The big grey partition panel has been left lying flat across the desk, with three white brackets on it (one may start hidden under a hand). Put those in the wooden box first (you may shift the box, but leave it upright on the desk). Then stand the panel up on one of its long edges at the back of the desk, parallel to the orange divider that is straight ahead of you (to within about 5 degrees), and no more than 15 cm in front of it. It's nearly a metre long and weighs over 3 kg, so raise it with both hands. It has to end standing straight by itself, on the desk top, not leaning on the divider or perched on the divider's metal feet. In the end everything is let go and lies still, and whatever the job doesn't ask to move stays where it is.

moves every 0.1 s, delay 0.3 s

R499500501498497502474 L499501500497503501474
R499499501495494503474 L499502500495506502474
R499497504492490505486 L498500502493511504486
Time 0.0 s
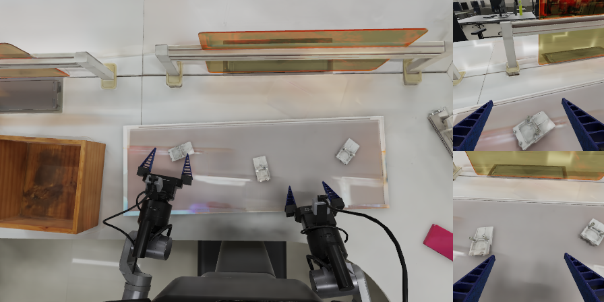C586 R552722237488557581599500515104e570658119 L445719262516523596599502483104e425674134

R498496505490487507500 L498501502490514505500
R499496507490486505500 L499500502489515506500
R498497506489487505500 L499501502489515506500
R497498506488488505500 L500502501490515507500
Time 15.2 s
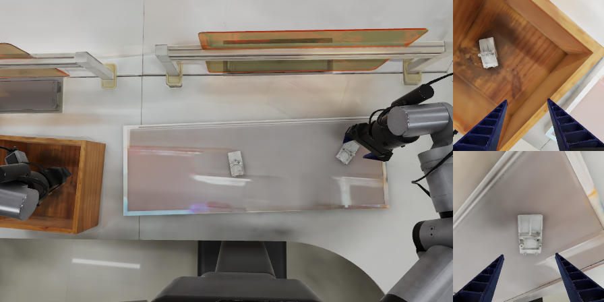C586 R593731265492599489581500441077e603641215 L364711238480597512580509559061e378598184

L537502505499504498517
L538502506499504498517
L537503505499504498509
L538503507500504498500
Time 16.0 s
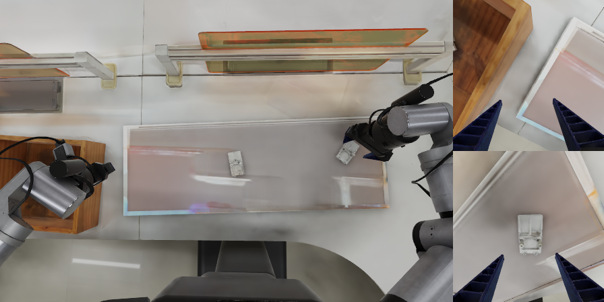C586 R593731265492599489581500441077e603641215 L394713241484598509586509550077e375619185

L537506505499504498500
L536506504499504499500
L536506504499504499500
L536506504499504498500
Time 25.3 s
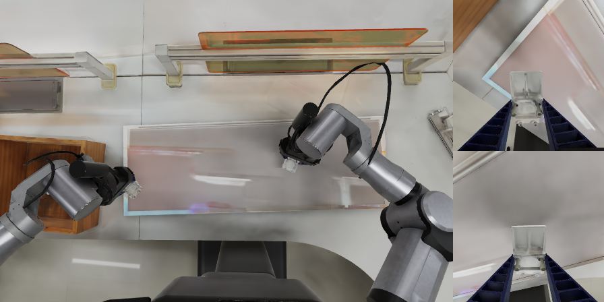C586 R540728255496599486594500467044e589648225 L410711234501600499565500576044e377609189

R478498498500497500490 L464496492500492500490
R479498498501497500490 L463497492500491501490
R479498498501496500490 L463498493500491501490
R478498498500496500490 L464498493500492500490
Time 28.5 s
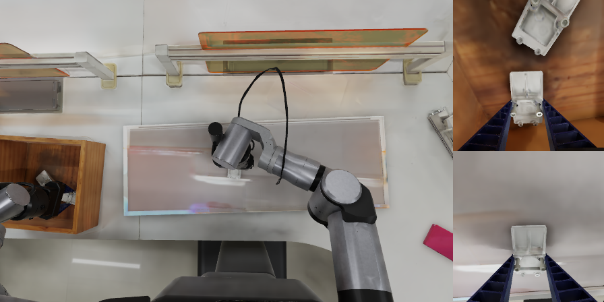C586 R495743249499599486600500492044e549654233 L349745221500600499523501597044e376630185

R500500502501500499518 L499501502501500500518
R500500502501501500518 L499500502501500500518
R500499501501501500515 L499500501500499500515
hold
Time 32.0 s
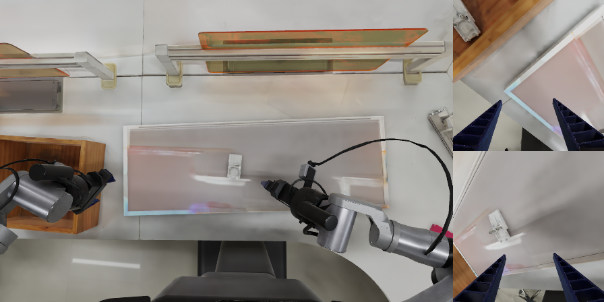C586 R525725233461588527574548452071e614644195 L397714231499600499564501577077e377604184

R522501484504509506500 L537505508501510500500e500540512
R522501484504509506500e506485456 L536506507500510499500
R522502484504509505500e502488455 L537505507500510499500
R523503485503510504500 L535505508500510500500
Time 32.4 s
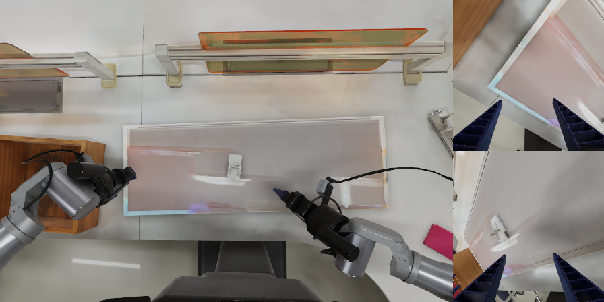C586 R533725227457581539561558447071e620636179 L411716234499600500574501567077e376617189

R523503484503509504500 L536505507500510500500
R523502485504509505500 L535505507500510499500
R525503485504509504500 L535505506500510499500
R526503486503509503500 L534506507500509500500
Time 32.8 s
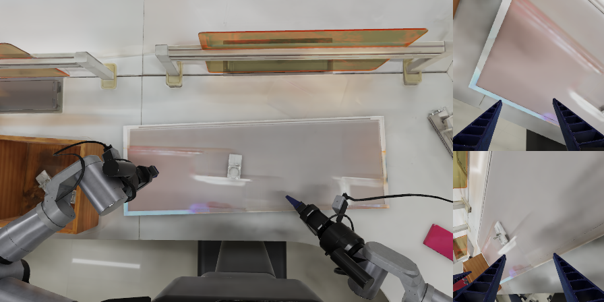C586 R541725222456574550550567444071e620631160 L426719237499600500583501556077e379632197

R525503486503510503500 L534506507500510500500
R525503486504510503500 L533506507500510500500
R525503486504509503500 L533506507500509500500
R526503486504508502500 L534506507500509500500
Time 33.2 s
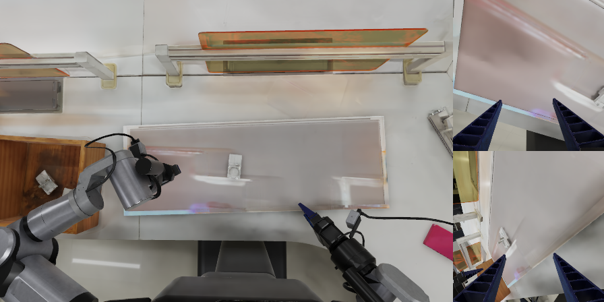C586 R550725216458568561538574444071e613629141 L441721239500600500590500543077e387642206

R525502486504508501500 L533506508500510500500
R525502486503509501500 L533506508500510500500
R524502486503509502500 L533506507500509500500
R525503486504508501500 L533506507500509500500e528500522
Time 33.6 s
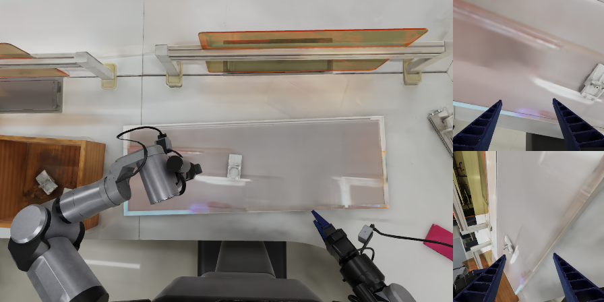C586 R559725211463561570528579445071e602628125 L456724242500600500595500530077e398649215

R525503486504508501500 L532506507500509500500e528497522
R524503486503508501500e486502491 L532506508500509501500
R524504486503508500500e488502493 L533506507500509500500
R520509487502507500500 L531506508501509500500
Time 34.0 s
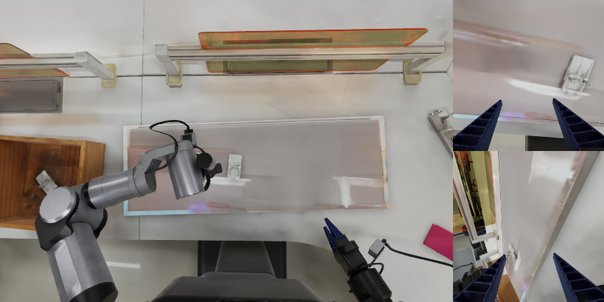C586 R569725206470556577520583448071e592629117 L470726245500600500599500517077e410652224

R516512490502505501500 L527506507500508500500
R511509494502504501500 L520504505500505500500
R509510495501503500500 L516503504500504500500e516494508
R507511496 L515503503500504500500e515493508
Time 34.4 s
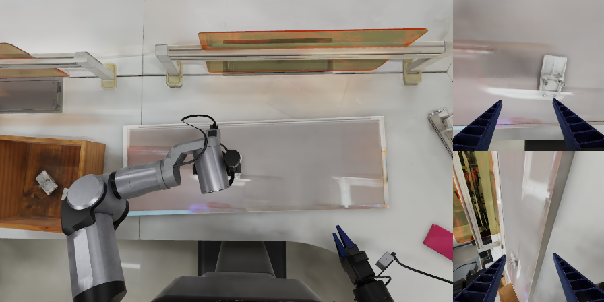C586 R577728200478552582514585450071e587631114 L483729247500600500600500503077e422653230

R506510497501502500500 L512502504500504501500
R504508497 L509502502500503500500
R502504498 L505501501
R501504499 L504501501
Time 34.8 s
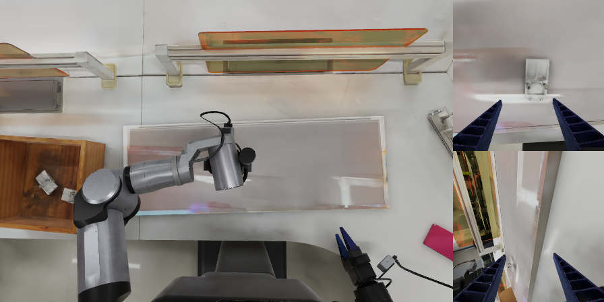C586 R580732199480551584512586451071e585636114 L491730249500600500600500497077e429652232

R501505500 L505501501500501500500
R501506499 L505501501500502500500
R501506499500501500500 L504502501
R500506499 L504501501500501500500
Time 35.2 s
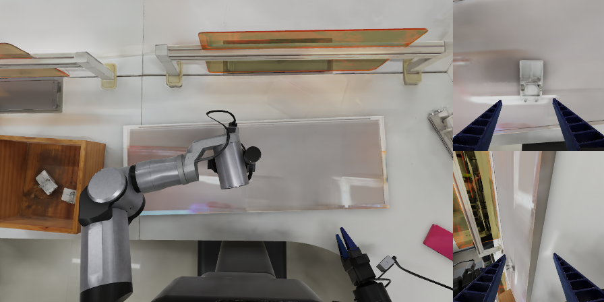C586 R581734198481550584512586451071e585638114 L493730249500600500600500495077e432652233

R500506499 L504501501
R500504499 L503501501
Le501495503
Le500495503
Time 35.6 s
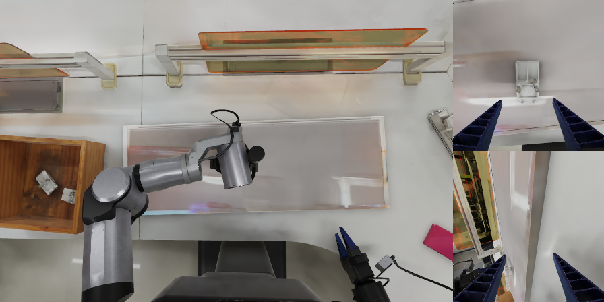C586 R582736198482550585511586451071e584640115 L495731249500600500600500493077e434652233

L498500501
hold
hold
hold
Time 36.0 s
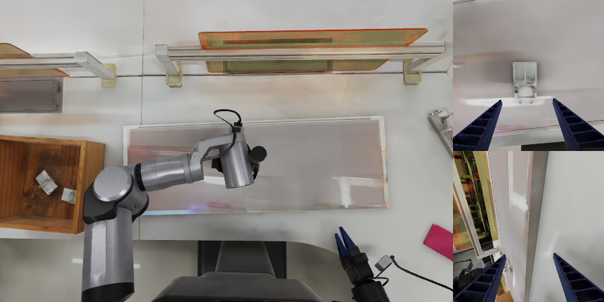C586 R582737198482550585511586451071e584640115 L496731249500600500600500492077e435651234

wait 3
L499510499
L498518499
L497515498
L499513499
L500514499
L500513498
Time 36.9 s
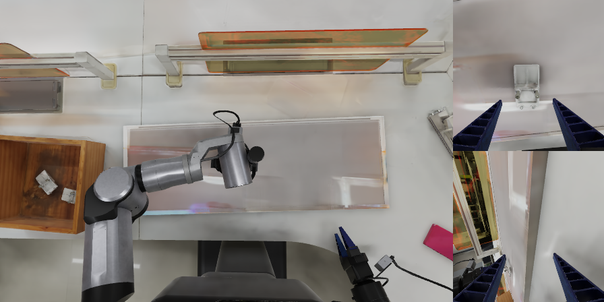C586 R582737198482550585511586451071e584641115 L495735250500600500600500493077e435652233

L500510499
L500509499
L500508499
L500508499
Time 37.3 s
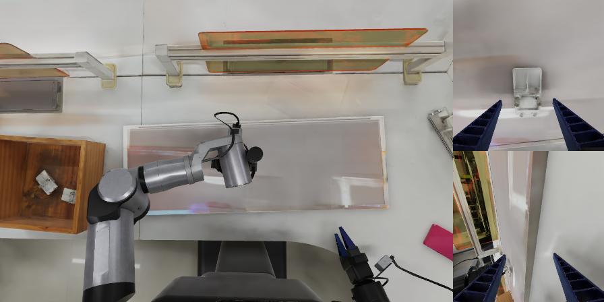C586 R582737198482550585511586451071e584641115 L495739250500600500600500493077e435654232

L500508499
L500507499
L500504499500500500460
L500502499500500500460
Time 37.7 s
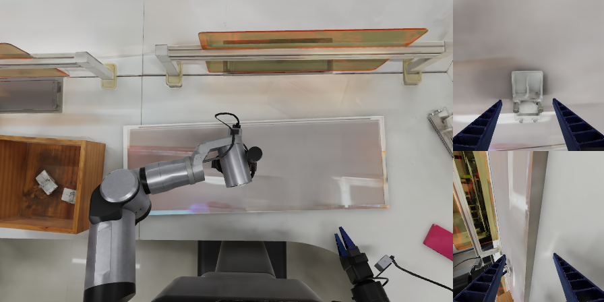C586 R582737198482550585511586451071e584641115 L494743250500600500600500493077e436655231

L500501499500500500460
L500501499500500500460
L501501499500500500460
L500501499500500500460
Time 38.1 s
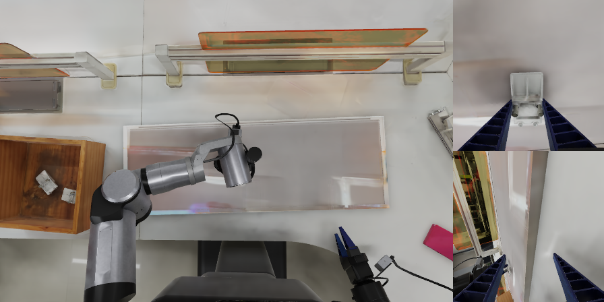C586 R582737198482550585511586451071e584641115 L494744250500600500600500493044e436656231

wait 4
L500489499
L500478499
L489464502500496500490
L477457502501492500490
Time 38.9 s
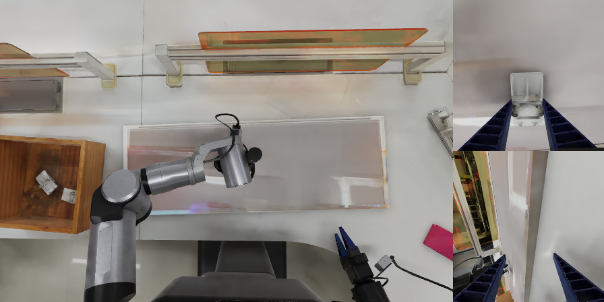C586 R582737198482550585511586451071e584641115 L494743249500600500600500493044e435655231

L470469503501491500490
L471483500501491499490
L467490498500490500490
L466491498500490500490
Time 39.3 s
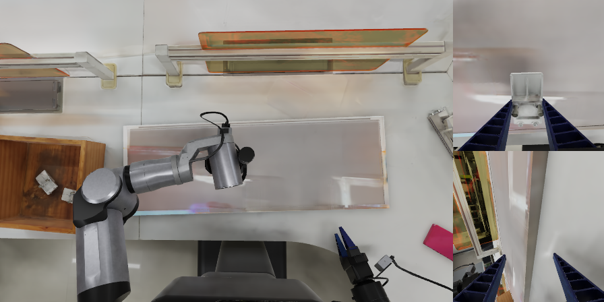C586 R582737198482550585511586451071e584641115 L487730249499600500600501501044e427650232

L467491499500490500490
L467491498500490499490
L467491499500489499490
L466491499500489500490
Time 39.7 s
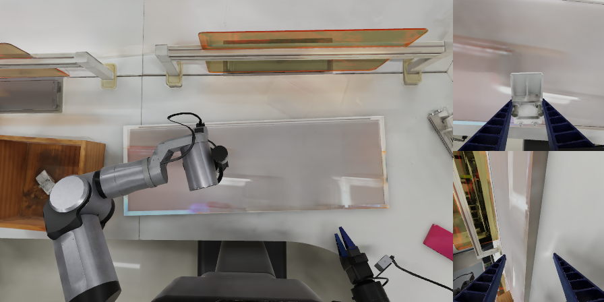C586 R582737198482550585511586451071e584641115 L473726249499600500599501516044e414647229

L467491499501490500490
L467491499501490500490
L467491498500490500490
L467491499500489500490
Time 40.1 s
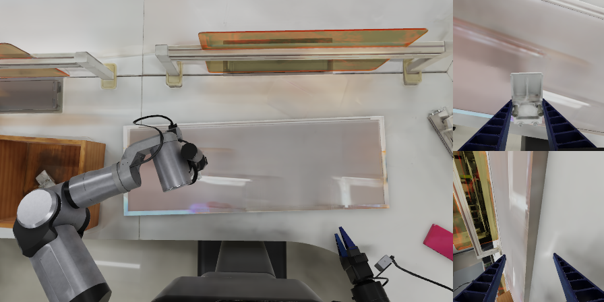C586 R582737198482550585511586451071e584641115 L459723248500600500595500532044e401643223

L466491499500489500490
L466491499501490500490
L466491499501490500490
L467491499500489499490e484487478
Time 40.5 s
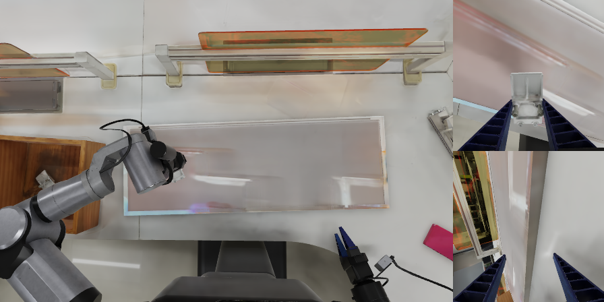C586 R582737198482550585511586451071e584641115 L444720247500600499589501546044e391637215

L466491500500489500490e486487478
L465492500500489500490
L465492500501489500490
L464492500501489501490
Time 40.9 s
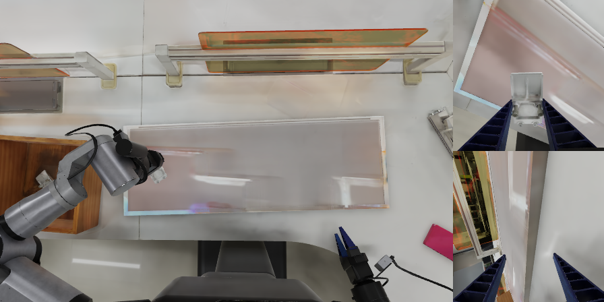C586 R582737198482550585511586451071e584641115 L430716247500600499580500559044e383630206

L465491500500489500490
L465491500500489500490
L463492500501489501490
L464493500501489501490
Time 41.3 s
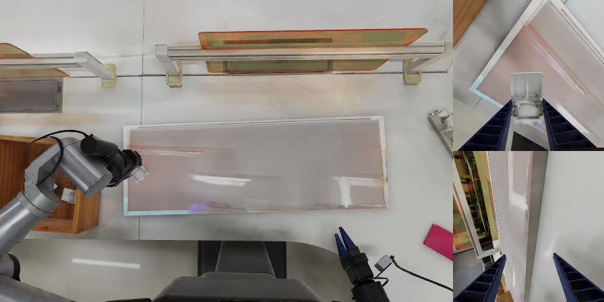C586 R582737198482550585511586451071e584641115 L416713246500600499570500571044e379622198

L464494500500488500490
L464494500500488500490
L462494500500489501490
L463495500501489501490
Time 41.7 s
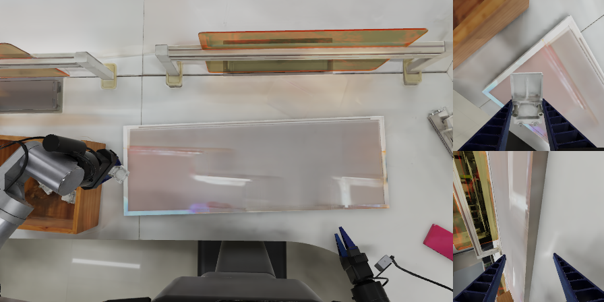C586 R582737198482550585511586451071e584641115 L402711246500600500558500582044e377615192

L463496500501489500490
L463497499500489500490
L462497500500488501490
L462498499500488501490
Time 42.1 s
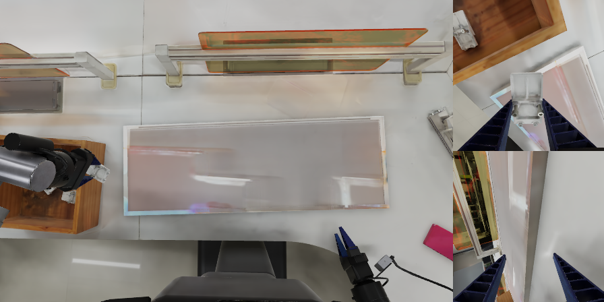C586 R582737198482550585511586451071e584641115 L387709245501600500544500590044e376611189

L462499498500489501490
L463500498500489500490
L465503499500489500490
L464506499500489500490
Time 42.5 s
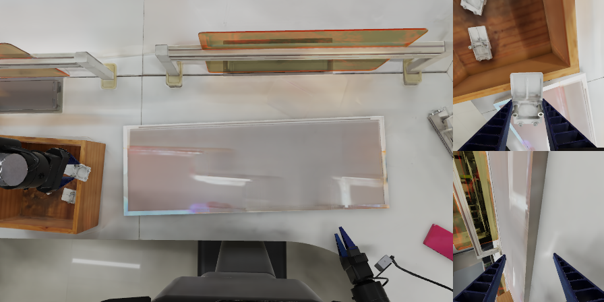C586 R582737198482550585511586451071e584641115 L372708245500600500529500596044e376611188

L469514499500490500490
L472520500501490500490
L481526501501493500490e502530508
L486529501500496500490e504531509
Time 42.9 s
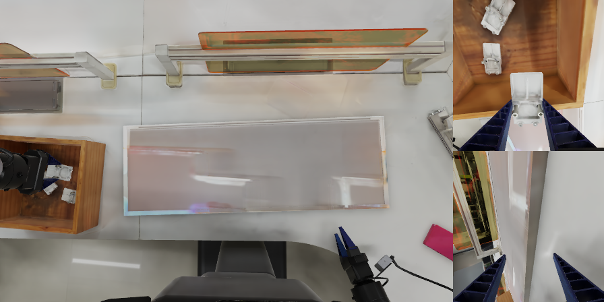C586 R582737198482550585511586451071e584641115 L357711244500600499515501599044e376616190

L495533501
L496533502501498500490
L499532503
L499529502
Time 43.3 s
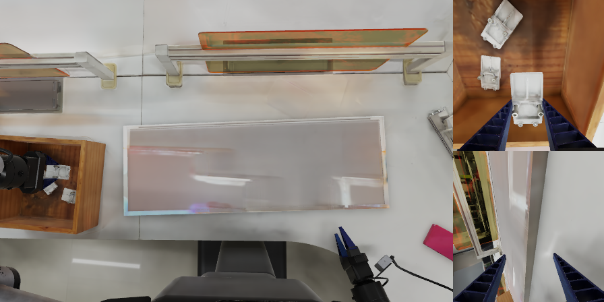C586 R582737198482550585511586451071e584641115 L350723244500600499507501600044e378628193

L500518502
L499514502
L499515503
L501515503
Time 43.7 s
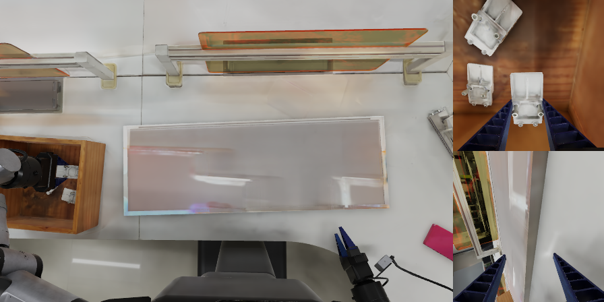C586 R582737198482550585511586451071e584641115 L350736244501600499506501600044e381637197

L499510503
L499506503
L499505503
L500506503
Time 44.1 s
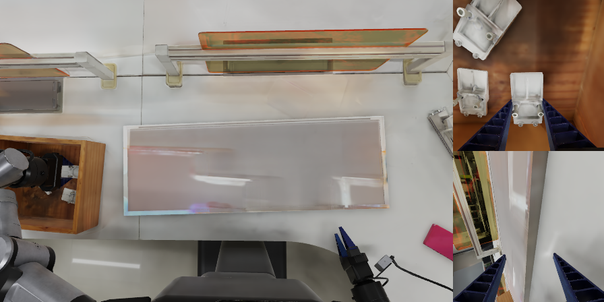C586 R582737198482550585511586451071e584641115 L350743244501600499506501600044e384642200

L500506502
L500506502
L500505503
L500502503500500500518
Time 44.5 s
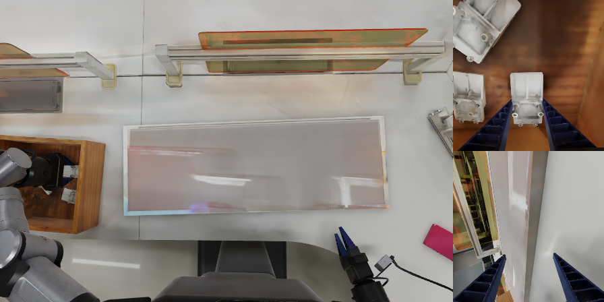C586 R582737198482550585511586451071e584641115 L350746244500600500506500600044e386645203

L500501502500500500518
L501500502500500500515
L500499502e498499497
L501499502e498499497
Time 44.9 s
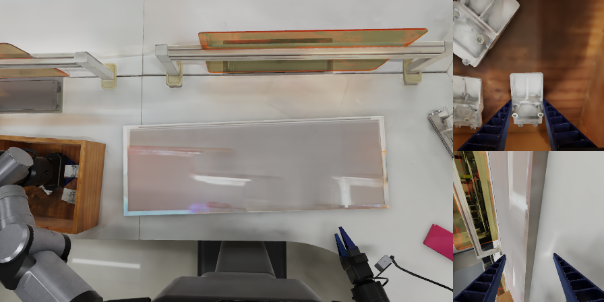C586 R582737198482550585511586451071e584641115 L349747244500600500506500600052e389647206

L502499503e497499496
hold
hold
hold
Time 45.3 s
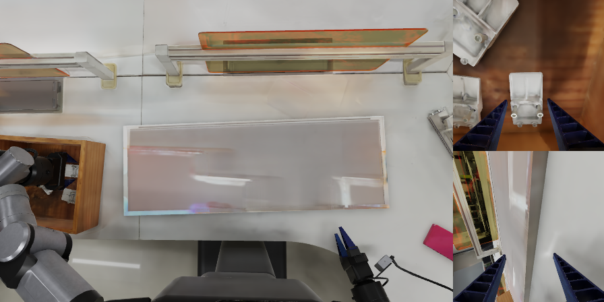C586 R582737198482550585511586451071e584641115 L350748245500600499506501600061e389647206

hold
hold
L500489500
L500478500
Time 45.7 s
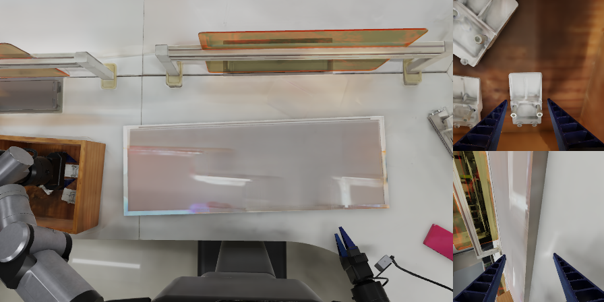C586 R582737198482550585511586451071e584641115 L349747245500600500506500600061e388646205

L499461499
L503452500
L503447502
L507449502500503500500
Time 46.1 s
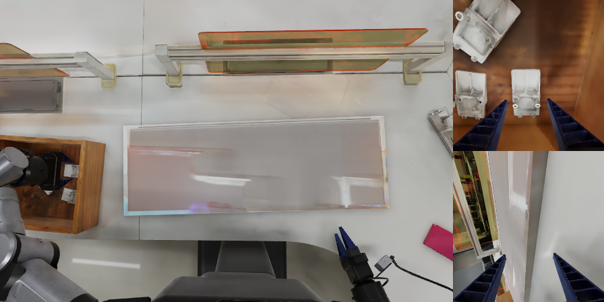C586 R582737198482550585511586451071e584641115 L349738245500600499504501600061e383639200

L518455509501509501500
L529462514501513501500
L535478516501514500500
L533490517501514501500
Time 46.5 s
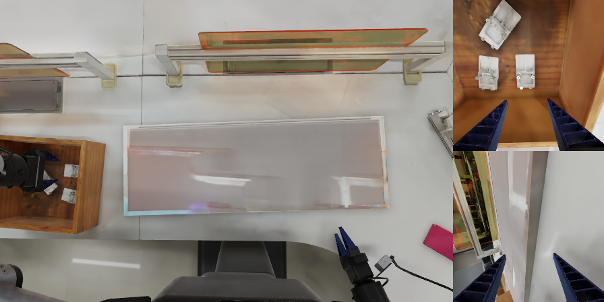C586 R582737198482550585511586451071e584641115 L351719246500600500508500600061e377626193

L533497517501514501500
L533500517501514500500
L533502516501514500500
L533502517501514501500
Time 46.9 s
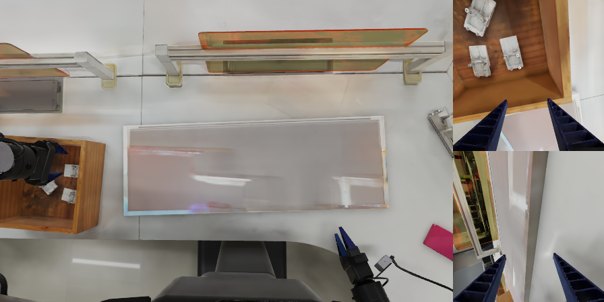C586 R582737198482550585511586451071e584641115 L364711252498600501527499596061e377620192

L533504517501513501500e504514509
L533505516501513500500e505516510
L533505517502513500500
L532506517502514501500
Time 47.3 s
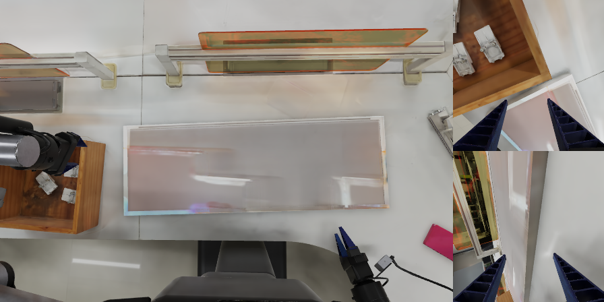C586 R582737198482550585511586451071e584641115 L377712258497600503545499589061e378623196

L533508516501514501500
L532509516501513500500
L531510516501513500500
L530511515501514501500
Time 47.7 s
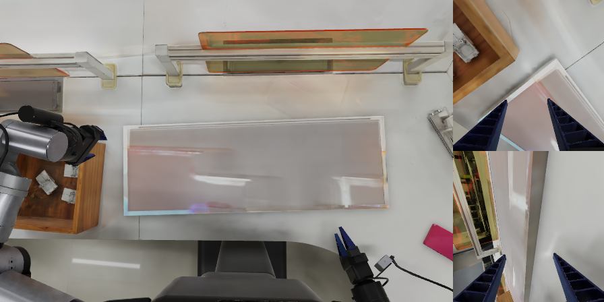C586 R582737198482550585511586451071e584641115 L390715265497600505562498579061e381629201

L530511515501514501500
L530511515501513501500
L530512515501512501500
L529512515501513501500
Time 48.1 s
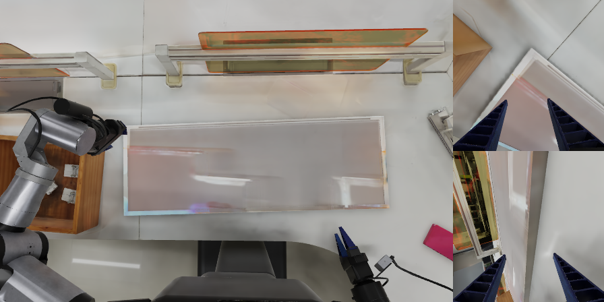C586 R582737198482550585511586451071e584641115 L403719271497600507576497564061e385635208

L529512515501513501500
L529512516501512501500
L530512516501513501500
L529511516501513501500
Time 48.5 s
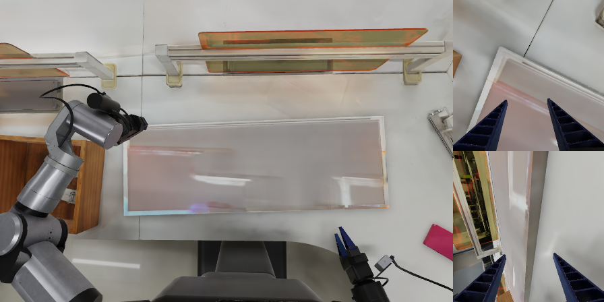C586 R582737198482550585511586451071e584641115 L416725277498600509588498548061e392640215

L529511516501513501500
L528512516501512501500
L528512516501512501500e526512513
L524510514501511501500e524510511
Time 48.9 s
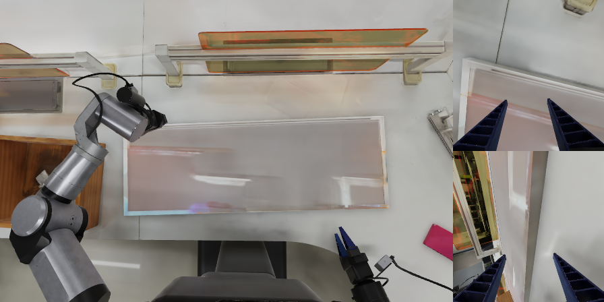C586 R582737198482550585511586451071e584641115 L429730283498599511595498530061e401645221

L517506510501507500500
L512505509501505500500
L513505508501505500500
L512504507501505501500
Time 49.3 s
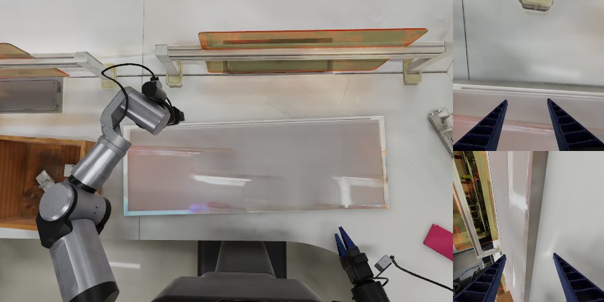C586 R582737198482550585511586451071e584641115 L440734288499599512599499513061e411649227

L509504506500504501500
L507503505500503500500
L505502504501502500500
L505502504501503500500
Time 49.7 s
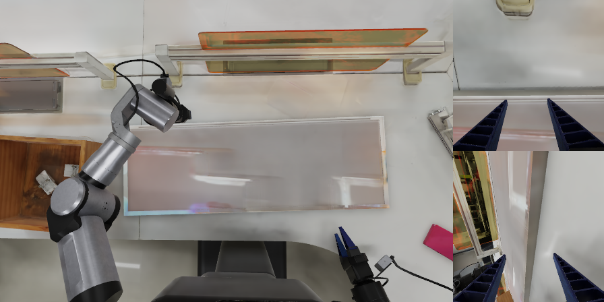C586 R582737198482550585511586451071e584641115 L445736291500599513600500506061e416650229

L506502504500503500500
L506502504500502501500
L505502503500502501500
L503501502
